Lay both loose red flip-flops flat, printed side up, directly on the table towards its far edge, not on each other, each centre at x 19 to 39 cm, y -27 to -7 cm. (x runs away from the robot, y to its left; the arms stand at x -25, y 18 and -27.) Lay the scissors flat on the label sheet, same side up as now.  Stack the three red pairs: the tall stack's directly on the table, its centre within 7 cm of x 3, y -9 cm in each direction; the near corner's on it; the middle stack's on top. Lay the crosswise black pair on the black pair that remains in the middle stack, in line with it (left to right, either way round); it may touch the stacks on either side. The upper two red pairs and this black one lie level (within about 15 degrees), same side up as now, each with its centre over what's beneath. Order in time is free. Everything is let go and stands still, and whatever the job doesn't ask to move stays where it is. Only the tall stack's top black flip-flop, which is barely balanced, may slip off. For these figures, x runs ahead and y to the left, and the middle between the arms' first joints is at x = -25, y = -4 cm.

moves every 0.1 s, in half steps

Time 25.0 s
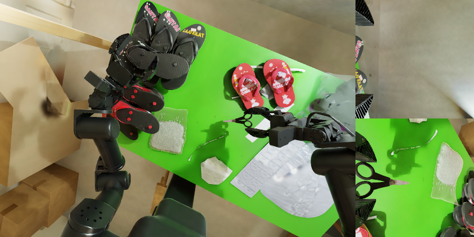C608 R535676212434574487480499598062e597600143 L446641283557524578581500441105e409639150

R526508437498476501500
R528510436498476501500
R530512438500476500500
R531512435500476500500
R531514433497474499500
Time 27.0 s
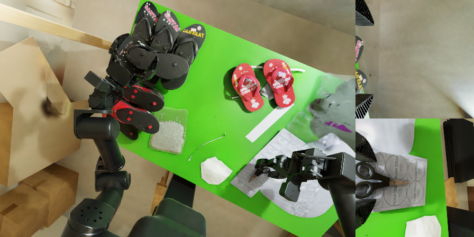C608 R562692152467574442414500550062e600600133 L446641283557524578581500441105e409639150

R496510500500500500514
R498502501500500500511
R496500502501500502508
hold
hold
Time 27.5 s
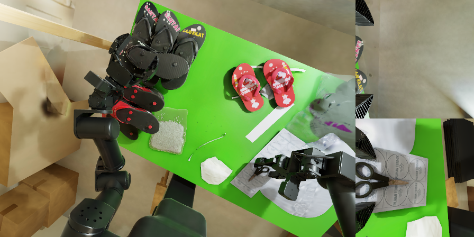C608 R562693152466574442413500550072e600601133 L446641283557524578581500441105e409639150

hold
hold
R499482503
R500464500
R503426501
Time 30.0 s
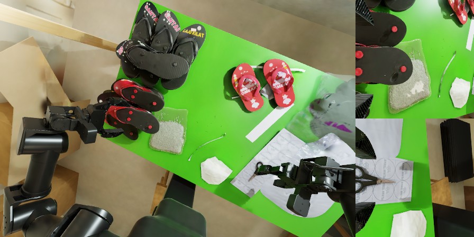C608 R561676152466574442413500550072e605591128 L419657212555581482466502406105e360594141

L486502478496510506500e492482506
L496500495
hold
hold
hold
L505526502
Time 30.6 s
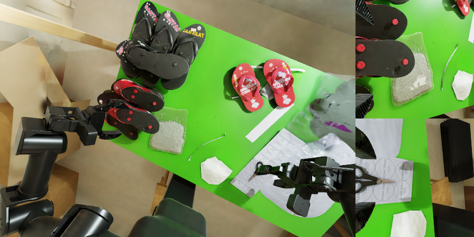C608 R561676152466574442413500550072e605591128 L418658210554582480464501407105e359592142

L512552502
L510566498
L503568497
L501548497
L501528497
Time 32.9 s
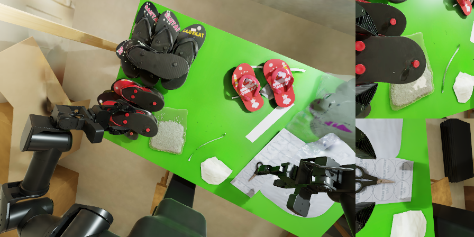C608 R561676152466574442413500550072e605591128 L422661210553582479464500407077e358592145

L568500497
L573500498499504498490
L574500495499506498490
L573500498499506498490
L573498498
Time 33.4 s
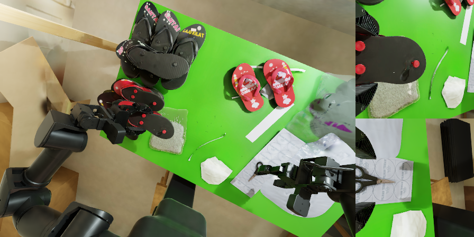C608 R561676152466574442413500550072e605591128 L440662211554581477461499408077e357593156

L574498495497504499490
L574500495497506499490
L573500498499506498490
L572500496499506498490
L572500496499506498490
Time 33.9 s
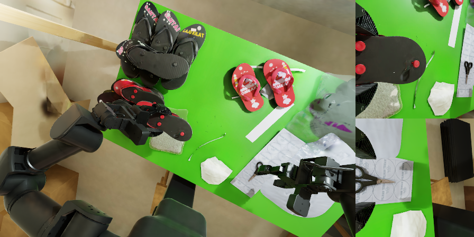C608 R561676152466574442413500550072e605591128 L459662210554580474459498409077e359592175

L570500497
L571500499500506500490
L574496500499506498490
L576496501
L574502500499504498490
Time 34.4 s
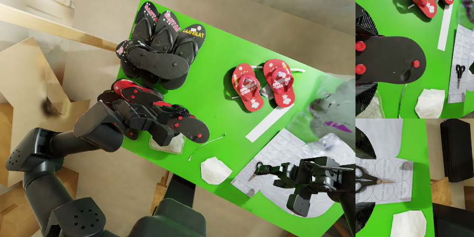C608 R561676152466574442413500550072e605591128 L476663210553579471456497410077e369603187

L573506498498506496490
L567518500
L563526500
L559534497497504499490
L556540498
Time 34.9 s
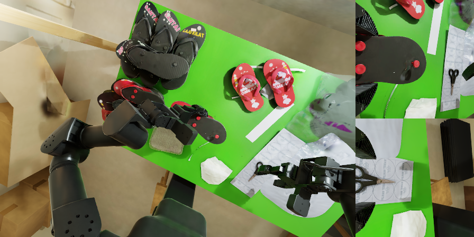C608 R561676152466574442413500550072e605591128 L493669210554578469453497412077e384617192

L554544499
L556544498498502501490
L558544498497504499490
L556544500
L554546499
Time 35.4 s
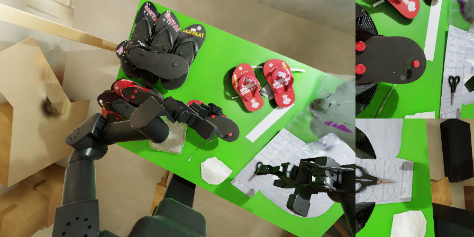C608 R561676152466574442413500550072e605591128 L507680209554577467452496412077e397625194

L554546499500504500490
L538552497
L522558502
L507546501
L501528497
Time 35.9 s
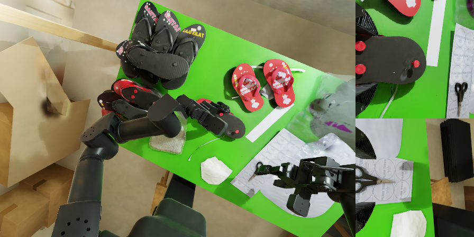C608 R561676152466574442413500550072e605591128 L514691209553577466450496413077e405629194

L499512498500500500522
L499504498500500500522
L502502499500500500518
L500502500500500500508
hold
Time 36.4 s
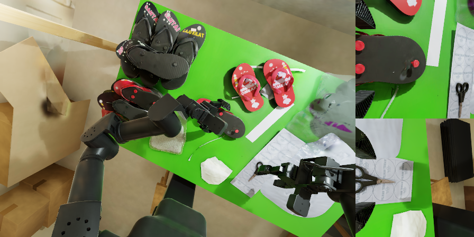C608 R561676152466574442413500550072e605591128 L514692209554577466450496413098e405629193

hold
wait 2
L500484500
L500466500
L501426502
L502396504
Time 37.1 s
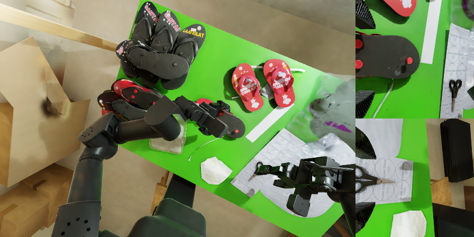C608 R561676152466574442413500550072e605591128 L513683208553577465451494413098e405628195

L505382507503500497490
L504384505503500497490
L502430506502500499492
L504474505
hold
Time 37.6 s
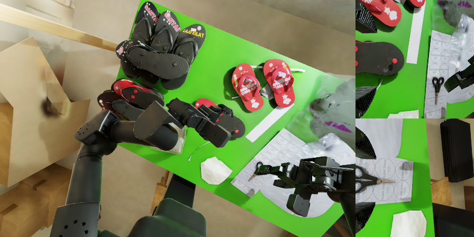C608 R561676152466574442413500550072e605591128 L514665209554577466451496413088e405625199

hold
hold
L476500495
L451502492503500501500
L436504492504498500500
L433502489
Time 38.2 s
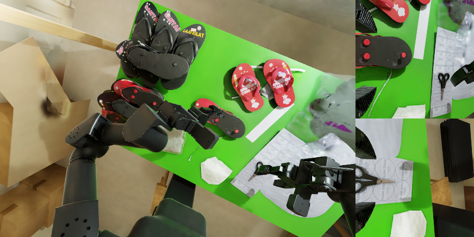C608 R561676152466574442413500550072e605591128 L504665208553578468451497413088e396623195

L430504488503498501500
L431504490
L432502487504498500500
L431502490
L430502488503498501500
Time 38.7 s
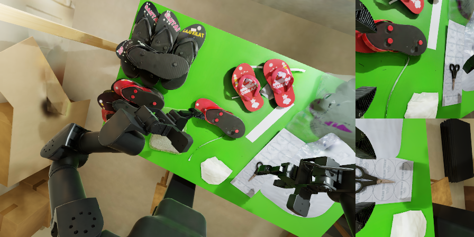C608 R561676152466574442413500550072e605591128 L487666205554579471452500412088e378616186

L429504491503498503500
L430504488503498503500
L430504488
L428504489503498503500
L428504489
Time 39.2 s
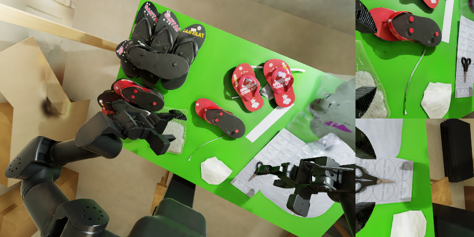C608 R561676152466574442413500550072e605591128 L469667203553581475454502411088e364601177

L429504486503500501500
L427506487503498503500
L426508488503498503500
L427504487
L426506490503496503500
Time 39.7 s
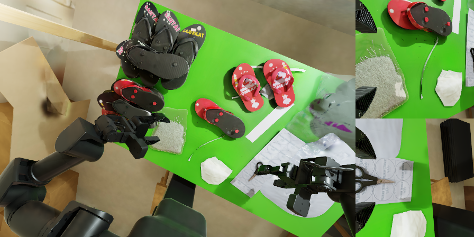C608 R561676152466574442413500550072e605591128 L452667200553582477454505411088e357591160

L427506491503496503500
L429504491503496501500
L426506494503496503500
L427506491503496503500
L427504491
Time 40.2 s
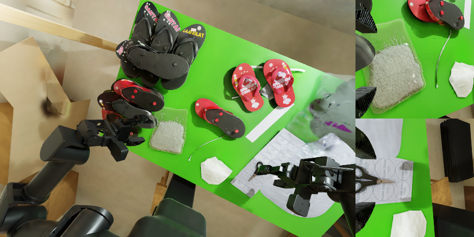C608 R561676152466574442413500550072e605591128 L434668197552583481456507411088e357587141

L427504491503498503500
L428504493505496502500
L427506491
L424506490503498503500
L427504491
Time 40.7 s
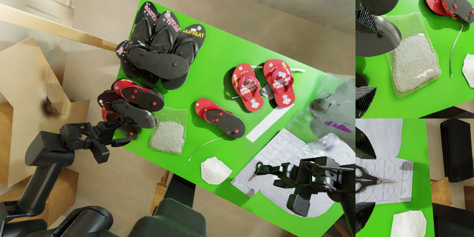C608 R561676152466574442413500550072e605591128 L416669195552584485456510411088e360583131

L427504491503496503500
L428504493
L431504490503498501500
L456502494
L462504497503498501500
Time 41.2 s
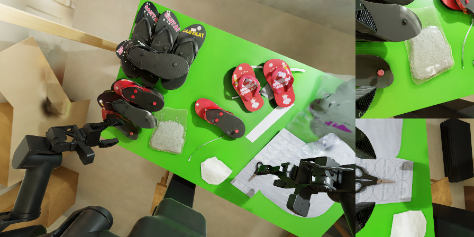C608 R561676152466574442413500550072e605591128 L402670193551585487458512410088e361581127

L462504497
L459506495
L473504498503498501500
L480508500
L482510499
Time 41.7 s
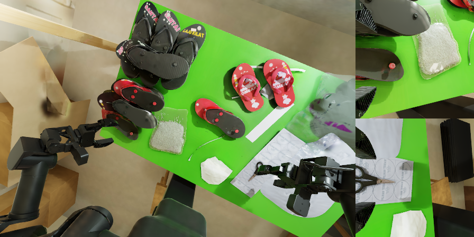C608 R561676152466574442413500550072e605591128 L394672192551586489458513410088e361581127

L485512500
L489510500
L489510500
L488510498
L488510498
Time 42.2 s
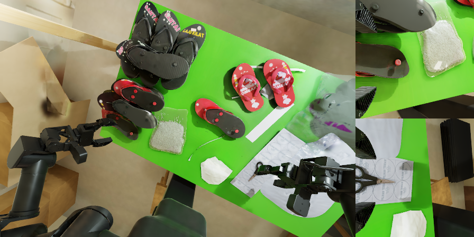C608 R561676152466574442413500550072e605591128 L391674191551586489458513410088e361582128

L493506499
hold
hold
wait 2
L502522504
L503544507
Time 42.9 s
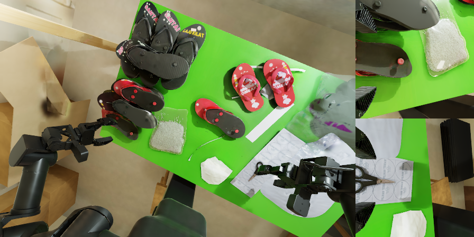C608 R561676152466574442413500550072e605591128 L390678192550586489458513410088e360584129

L503552507
L505552507
L505554507
L506554508
L505538507
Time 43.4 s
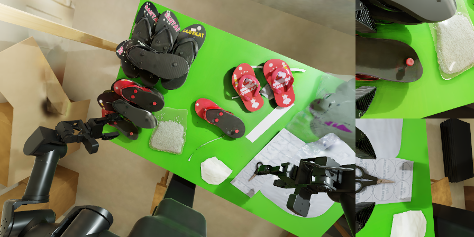C608 R561676152466574442413500550072e605591128 L391691193550586489458513410088e361591135

L503524503
L501510502502500499460
L500502500500500500460
L500500500500498500468
L500500500500498500479
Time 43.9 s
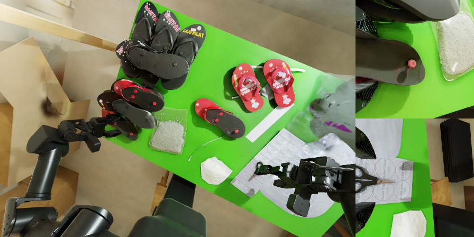C608 R561676152466574442413500550072e605591128 L392693194551586490458514410070e361592135

L500500500500500500479
L500500500500500500479
L499482498
L498464496
L495428493
L493398488
L490388487
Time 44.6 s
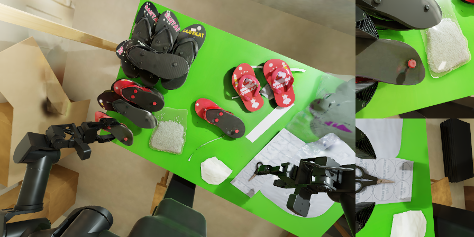C608 R561676152466574442413500550072e605591128 L391680192551585489459514410070e360585130

L490388487
L492434492
L495480498
hold
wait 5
L525498503
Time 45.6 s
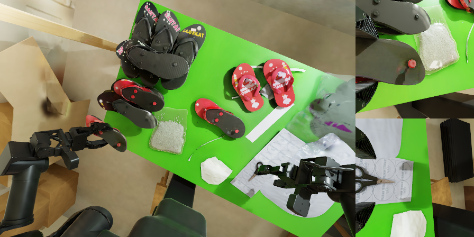C608 R561676152466574442413500550072e605591128 L390666190551586490458514410070e361577125

L551496507
L568496508
L573496509
L573494509
L573494509
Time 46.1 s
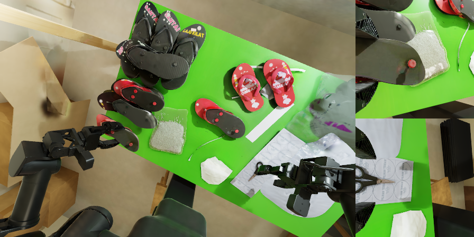C608 R561676152466574442413500550072e605591128 L407665193550586490459513410070e362579124

L576494510502504499490
L576494510
L576494510
L576494510
L576494510
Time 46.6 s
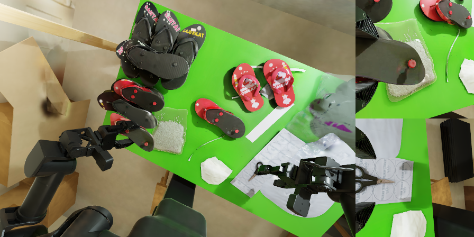C608 R561676152466574442413500550072e605591128 L425663195550586490458514410070e361582128

L576494510
L575494508
L575494508
L575494508499504498490
L573494509
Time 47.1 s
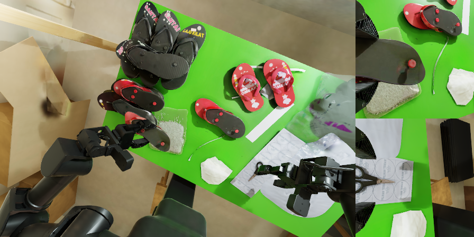C608 R561676152466574442413500550072e605591128 L441663198550586489458513410070e358587138

L571494509
L570494507
L570496507
L572496507502504499490
L572498507
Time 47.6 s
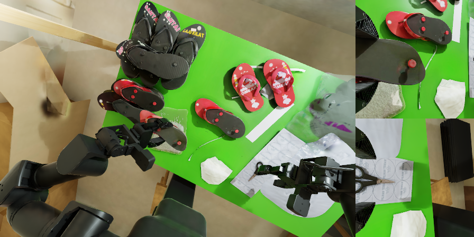C608 R561676152466574442413500550072e605591128 L460662200550586489458513410070e358594162

L572498507
L571498509
L572496511
L574498510502504499490
L574504510
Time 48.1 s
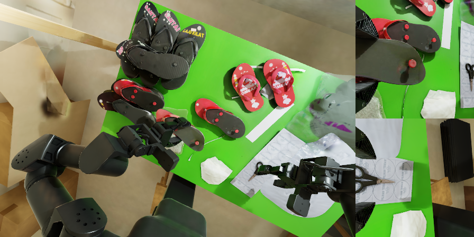C608 R561676152466574442413500550072e605591128 L478662202550586488456513411070e369606183

L570510512
L567516511501504497490
L567522509
L565526510
L565526510
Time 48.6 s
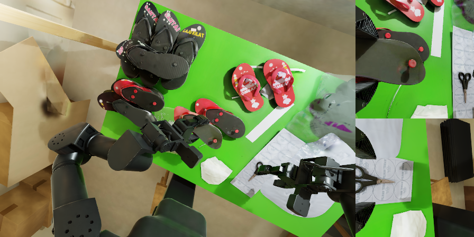C608 R561676152466574442413500550072e605591128 L493667205551585488455514412070e384619191

L565528510
L565528510
L565528510
L563530511
L561532511
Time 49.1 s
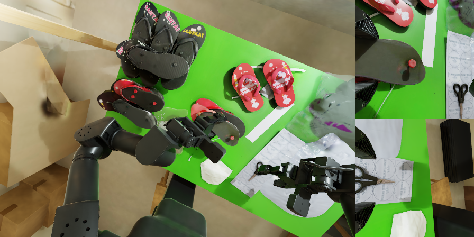C608 R561676152466574442413500550072e605591128 L512674207551585487455514412070e402627195

L545542509
L529552507
L510544502
L501528497
L500512500501502502524
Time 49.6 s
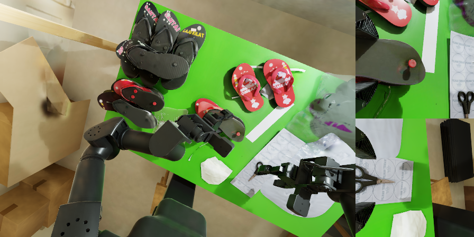C608 R561676152466574442413500550072e605591128 L517683208550586488455514412071e407630194

L499506498499502503524
L500504500500502500519
L499504503500500500508
L497504503
L497504503
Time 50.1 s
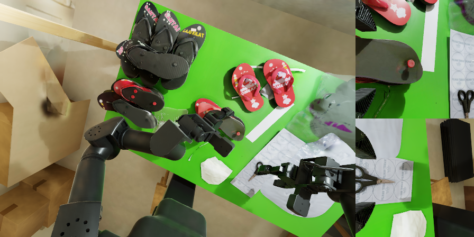C608 R561676152466574442413500550072e605591128 L517683208550586487454514412092e408630194

L496504502
L496504502
L498484501
L499466503
L502438504
L502422504
L505416502
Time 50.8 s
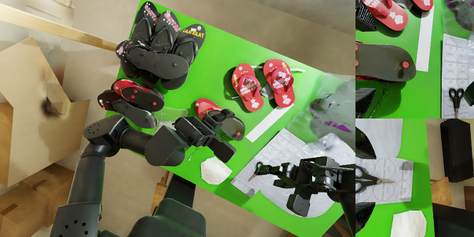C608 R561676152466574442413500550072e605591128 L516670208549586487455512412092e409628198

L505416502
L504450500
L505482502
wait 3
L498502501e497500499
L493504505497500499500e491502493
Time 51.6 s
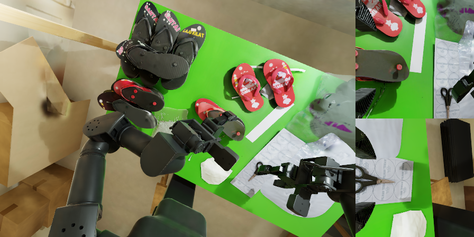C608 R561676152466574442413500550072e605591128 L517662208550586487454513412092e411626202

L484508509494498500500e481504486
L473514518489496500500e474506478
L464520522487496499500e464508472
L450524530485494500500e458506466
L440524532483492501500e451504462
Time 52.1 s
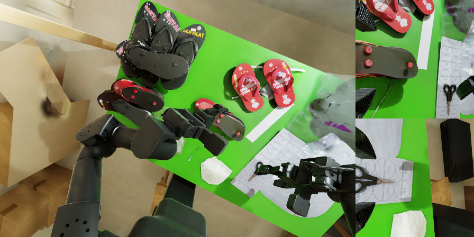C608 R561676152466574442413500550072e605591128 L508666212551583478456503410092e403627195

L428524535482492499500e447502457
L415524535482492499500e441496453
L401524539484490498500e436492451
L391518539486490497500e435486449
L381514537488490496500e435480449
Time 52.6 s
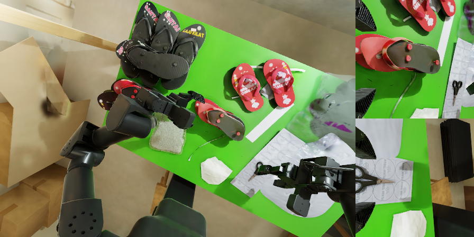C608 R561676152466574442413500550072e605591128 L485670220555577469461491408092e388625184

L375506537490490498500e435474449
L368500536495492498500e437468453
L367490534498494496500e440462456
L369482529499494498500e444458460
L373472527504496498500e449454465
